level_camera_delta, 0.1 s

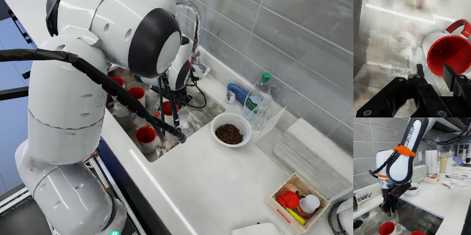R 2 799 640, -2 100 3, -80 -3 59, 33. Camera 805, 0 82 58, 100 0 0

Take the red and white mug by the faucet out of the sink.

R499533501499499501499
